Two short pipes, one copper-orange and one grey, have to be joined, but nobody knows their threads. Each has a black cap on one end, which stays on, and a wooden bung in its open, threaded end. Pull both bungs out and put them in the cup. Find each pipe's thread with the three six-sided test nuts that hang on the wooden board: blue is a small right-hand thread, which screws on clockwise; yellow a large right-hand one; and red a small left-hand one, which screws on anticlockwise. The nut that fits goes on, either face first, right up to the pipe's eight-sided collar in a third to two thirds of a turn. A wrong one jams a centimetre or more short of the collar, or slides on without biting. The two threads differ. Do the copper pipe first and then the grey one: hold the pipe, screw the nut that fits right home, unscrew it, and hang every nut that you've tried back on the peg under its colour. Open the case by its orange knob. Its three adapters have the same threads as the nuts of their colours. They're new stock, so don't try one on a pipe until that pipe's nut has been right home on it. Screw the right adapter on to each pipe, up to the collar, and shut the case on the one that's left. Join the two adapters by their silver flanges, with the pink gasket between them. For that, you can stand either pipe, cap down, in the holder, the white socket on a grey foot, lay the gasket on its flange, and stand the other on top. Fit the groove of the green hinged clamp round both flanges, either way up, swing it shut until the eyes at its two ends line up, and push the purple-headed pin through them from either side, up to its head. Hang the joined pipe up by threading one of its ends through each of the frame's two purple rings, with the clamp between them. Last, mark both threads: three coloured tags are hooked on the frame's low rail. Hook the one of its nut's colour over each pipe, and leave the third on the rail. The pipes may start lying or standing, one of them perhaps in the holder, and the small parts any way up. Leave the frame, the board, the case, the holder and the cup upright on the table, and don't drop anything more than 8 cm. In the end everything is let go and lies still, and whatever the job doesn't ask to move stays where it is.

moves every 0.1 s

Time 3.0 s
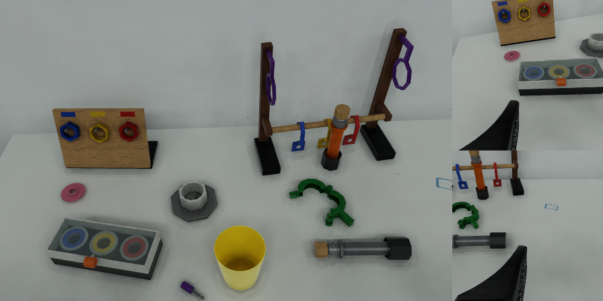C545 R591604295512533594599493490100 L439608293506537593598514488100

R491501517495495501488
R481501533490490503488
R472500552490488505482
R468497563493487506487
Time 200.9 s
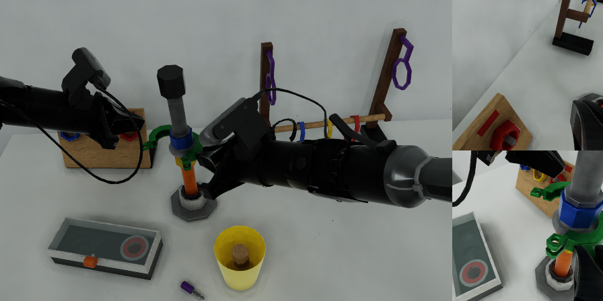C545 R488605353431544557564499577010 L461605372569559543552501415000

R497500502
R497499502
R497499502
R498499501
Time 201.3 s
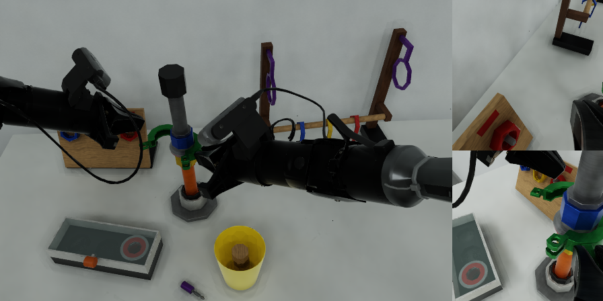C545 R488605353431544557563499577010 L461605372569559543552501415000

hold
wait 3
L507503496
L515506492
L516506485
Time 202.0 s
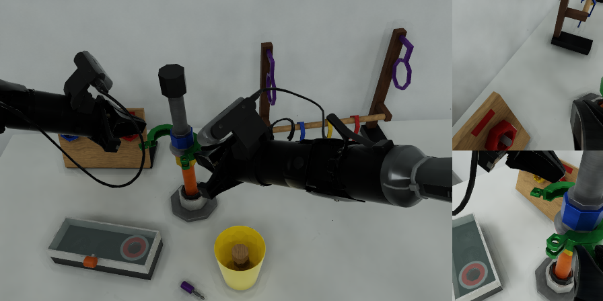C545 R487605353431544557563499577010 L462607371569559543553500415000

L515503479
L511499476
L508498475
L510498476
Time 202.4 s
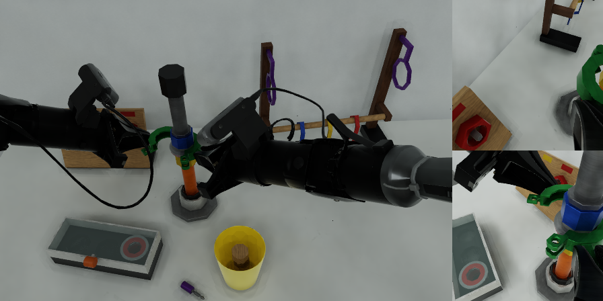C545 R487605353431544557563499577010 L465608364568559543553500415000

L514498476
L513498483
L514498485
L515498487
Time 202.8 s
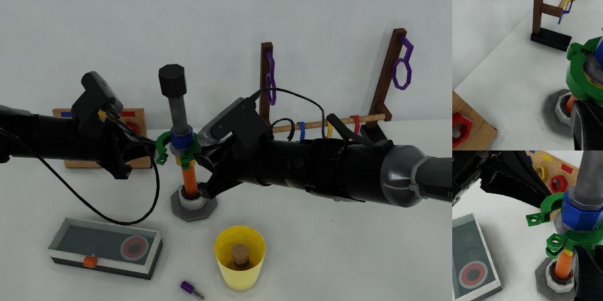C545 R487605353431544557563499577010 L468607359568559544553501415000

L514499488
L514498490
L513498491
L512498492
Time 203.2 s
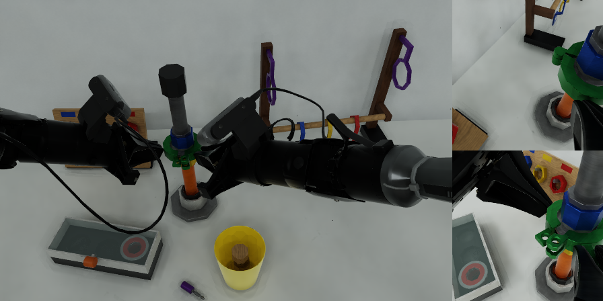C545 R487605353431544557564499577010 L471607357568559543553501415000

L511498493
L511498493500501500500
L510498494
L508498495
